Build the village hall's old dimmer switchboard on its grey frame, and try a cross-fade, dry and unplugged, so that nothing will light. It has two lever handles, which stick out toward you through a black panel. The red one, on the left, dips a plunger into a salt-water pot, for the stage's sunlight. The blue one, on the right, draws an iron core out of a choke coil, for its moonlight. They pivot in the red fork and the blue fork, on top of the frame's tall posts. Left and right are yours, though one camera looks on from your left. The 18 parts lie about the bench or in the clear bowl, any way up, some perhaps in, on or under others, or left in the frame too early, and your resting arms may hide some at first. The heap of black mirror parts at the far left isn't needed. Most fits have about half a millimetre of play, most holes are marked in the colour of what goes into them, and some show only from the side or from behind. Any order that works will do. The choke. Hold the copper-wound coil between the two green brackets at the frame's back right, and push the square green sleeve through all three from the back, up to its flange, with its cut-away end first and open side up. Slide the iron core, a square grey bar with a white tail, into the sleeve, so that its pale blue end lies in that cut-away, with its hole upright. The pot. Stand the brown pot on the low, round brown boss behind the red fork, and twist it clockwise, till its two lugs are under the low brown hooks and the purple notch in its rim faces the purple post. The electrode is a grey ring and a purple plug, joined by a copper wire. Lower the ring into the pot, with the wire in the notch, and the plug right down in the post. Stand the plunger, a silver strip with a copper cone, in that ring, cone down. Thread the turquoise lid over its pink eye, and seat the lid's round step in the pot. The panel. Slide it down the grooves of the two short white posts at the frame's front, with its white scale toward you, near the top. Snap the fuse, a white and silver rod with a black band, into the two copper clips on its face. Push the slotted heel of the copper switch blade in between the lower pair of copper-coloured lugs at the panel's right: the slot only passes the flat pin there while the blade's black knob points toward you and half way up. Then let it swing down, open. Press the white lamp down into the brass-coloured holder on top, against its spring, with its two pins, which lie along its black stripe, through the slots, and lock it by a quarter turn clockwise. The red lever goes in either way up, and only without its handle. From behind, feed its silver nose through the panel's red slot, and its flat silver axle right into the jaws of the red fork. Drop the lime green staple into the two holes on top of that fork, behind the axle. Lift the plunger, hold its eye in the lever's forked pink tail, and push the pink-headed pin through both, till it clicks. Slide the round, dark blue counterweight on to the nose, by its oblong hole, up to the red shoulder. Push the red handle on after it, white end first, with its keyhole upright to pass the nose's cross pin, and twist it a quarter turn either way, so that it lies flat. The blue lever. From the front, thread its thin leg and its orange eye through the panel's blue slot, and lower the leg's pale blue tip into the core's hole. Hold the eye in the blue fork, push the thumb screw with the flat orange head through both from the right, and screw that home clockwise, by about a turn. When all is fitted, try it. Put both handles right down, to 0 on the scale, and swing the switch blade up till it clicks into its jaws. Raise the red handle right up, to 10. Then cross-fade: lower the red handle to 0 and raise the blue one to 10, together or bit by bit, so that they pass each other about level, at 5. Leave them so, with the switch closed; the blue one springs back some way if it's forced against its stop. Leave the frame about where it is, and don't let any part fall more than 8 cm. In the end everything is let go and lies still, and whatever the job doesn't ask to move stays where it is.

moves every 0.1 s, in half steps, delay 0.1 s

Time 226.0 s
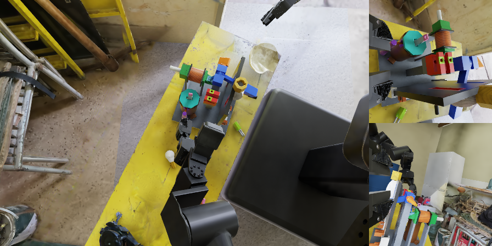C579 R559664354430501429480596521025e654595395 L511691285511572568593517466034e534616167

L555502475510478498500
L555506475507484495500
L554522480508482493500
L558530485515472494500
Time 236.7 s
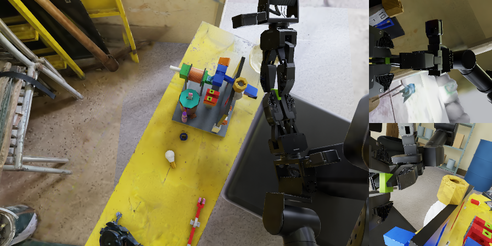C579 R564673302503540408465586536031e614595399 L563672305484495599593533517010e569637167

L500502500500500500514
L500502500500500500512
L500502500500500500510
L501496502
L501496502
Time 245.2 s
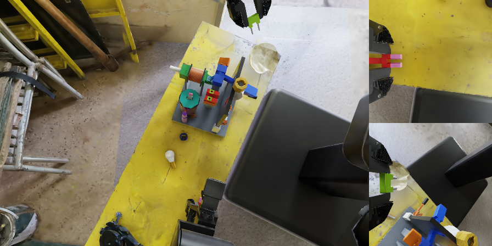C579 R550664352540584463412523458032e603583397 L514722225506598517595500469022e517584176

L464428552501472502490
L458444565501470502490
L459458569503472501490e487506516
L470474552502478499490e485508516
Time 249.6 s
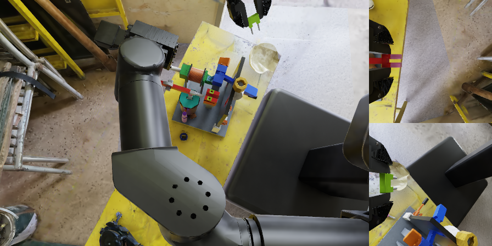C579 R550664352540584463412523458032e603583397 L476682318485599506532499595022e502589237

L496500501
hold
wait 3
L498498501499500503490
L500498500498502505490
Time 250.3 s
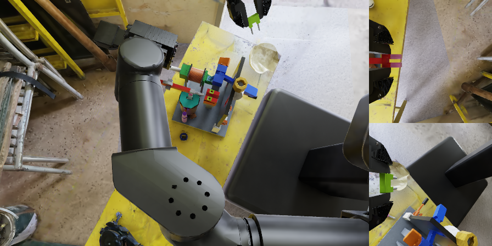C579 R550664352540584463412523458032e603583397 L476682318484599506532499595022e502590237

L506498500
L511500496e500518487
L512500493e497522482
L515502494
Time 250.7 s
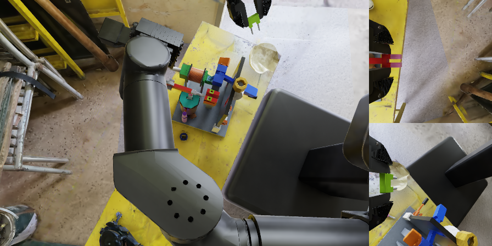C579 R550664352540584463412523458032e603583397 L478682318482598505533501594022e502591236

L517500494
L514500493
L514502491
L510500492e499514485
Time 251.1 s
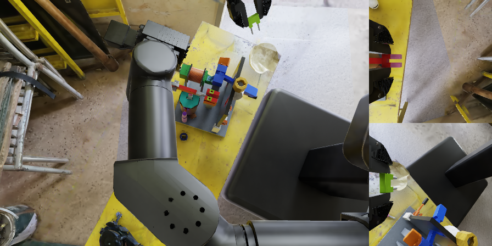C579 R550664352540584463412523458032e603583397 L481682317483598505533501594022e501592234

L508500493e499516485
L509502496
L511502494
L508500493
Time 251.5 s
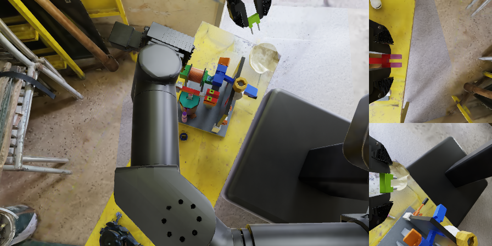C579 R550664352540584463412523458032e603583397 L483682316483598505533501594022e501594232

L506500493
hold
hold
hold
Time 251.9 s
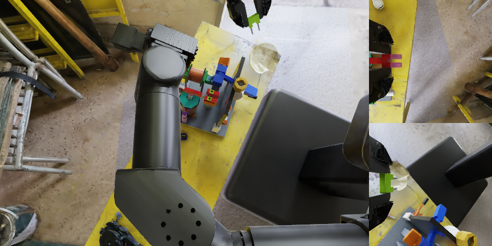C579 R550664352540584463412523458032e603583397 L484682316483598505533501594022e501594231

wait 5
L509494496
L521488494
L531486491501500497490
L531486491
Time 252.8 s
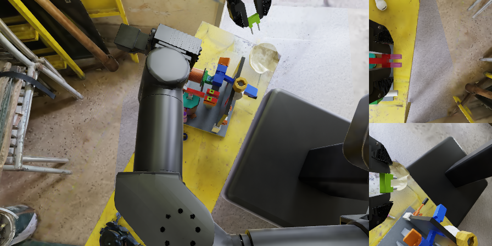C579 R550664352540584463412523458032e603583397 L487681314483598505532501595022e501594229

L534492489
L541496489
L530500493
L525500493
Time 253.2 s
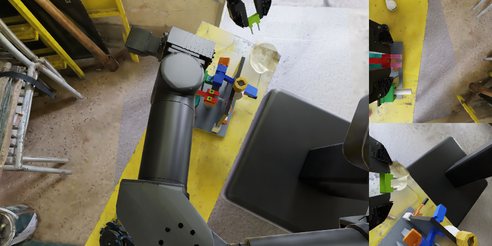C579 R550664352540584463412523458032e603583397 L493679312483598506532500595022e501594226

L524500491
L527502492
L521502494
L518502496e498488501
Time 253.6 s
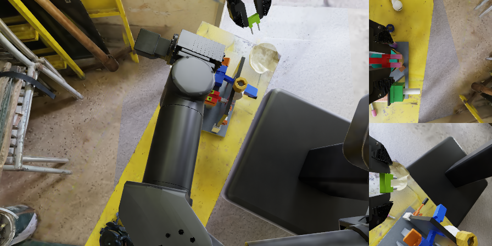C579 R550664352540584463412523458032e603583397 L498679311483598506532500595022e501594224

L516502496e499486503
L507500497
L508500499
L510500498
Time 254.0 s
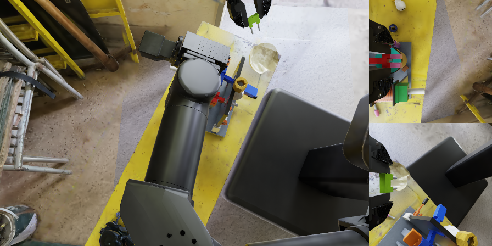C579 R550664352540584463412523458032e603583397 L500680310483598506532500595022e501593224

L512500498
L511500496
L507502497
L504502499
